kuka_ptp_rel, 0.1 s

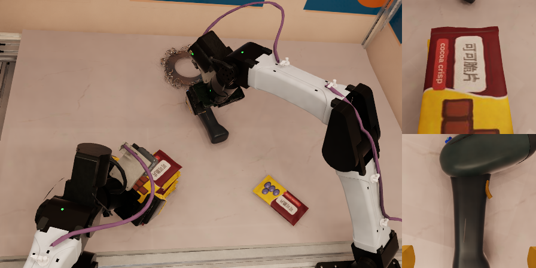R joints 41 129 115 -56 16 17, 424 -2 109, 43 1 -90, 32 -94 14, 71. L joints -17 30 19 -28 24 18, 187 176 123, 54 -60 -58, -74 -68 1, 93. Camera -239 205 887, 58 -18 -80, -10 -98 14

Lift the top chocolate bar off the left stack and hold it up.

R: GRIP(71.1)
L: PTP_REL {A1 0.04, A2 -0.13, A3 -0.02, A4 0.02, A5 0.04, A6 -0.03}
